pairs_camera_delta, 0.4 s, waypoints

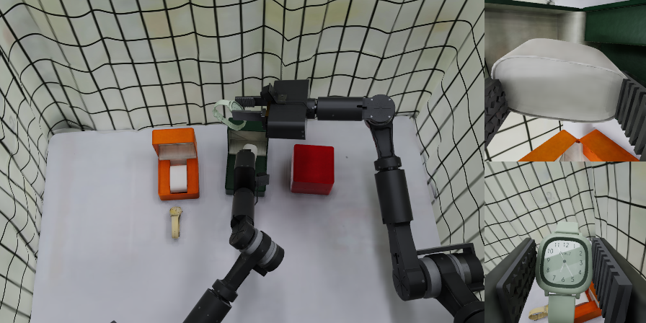R -4 -111 1063, -98 -3 19, 15 -73 66, 34. L 9 8 1248, 4 -48 87, -2 87 48, 60. Camera 1232, 0 -44 -90

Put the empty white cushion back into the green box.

R: position x=+0 y=+0 z=+0 grip=-34 | L: position x=-1 y=+1 z=+12 rotation rx=+0.1 ry=-0.1 rz=-0.1 grip=-42
